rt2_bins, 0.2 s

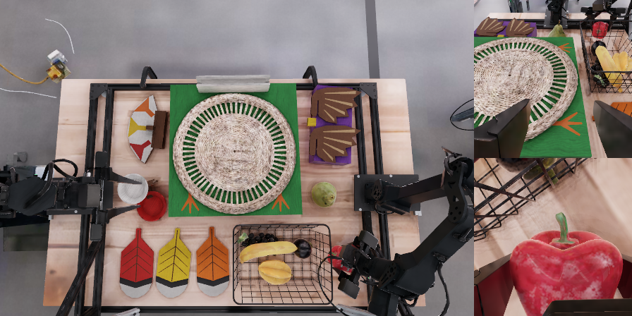R -195 -323 63, -1 34 -94, 84 -51 -20, 65. L -2 221 306, 0 -87 -49, -100 0 -1, 45. Camera -2 -3 920, 13 -1 -99, 0 -100 1

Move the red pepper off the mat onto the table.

0 128 128 124 128 129 128 175 128 128 128 128 128 128 108
